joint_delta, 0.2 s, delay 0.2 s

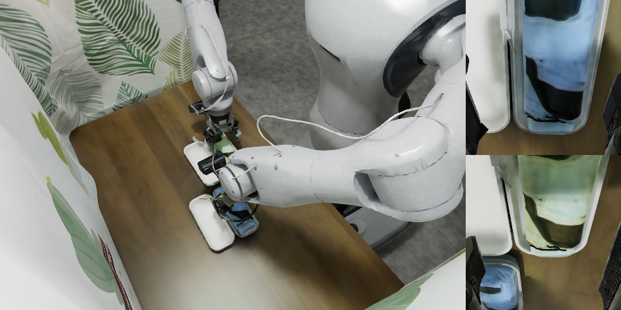R joints 5 -50 -29 -109 156 15 -57, 318 -130 79, 0 8 -100, -100 -5 0, 81. L joints -11 -70 40 -87 11 -18 -30, 394 59 76, 1 -27 -96, -100 -4 0, 81. Camera 587 410 873, -28 -50 -82, -87 50 -1

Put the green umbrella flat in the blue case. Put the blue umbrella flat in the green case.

R488519507472489487489501 L504524488464516519493501
